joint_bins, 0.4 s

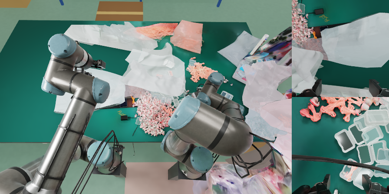R joints 60 -93 136 -132 -90 43, 379 -318 66, 0 0 -100, 96 28 0, 63. L joints 73 -125 111 -102 -82 -15, 373 313 420, 45 0 -89, 0 100 0, 87. Camera -154 31 1078, 49 1 -87, 5 -100 2

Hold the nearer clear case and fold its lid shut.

127 128 131 121 129 120 185 128 128 128 128 128 128 254
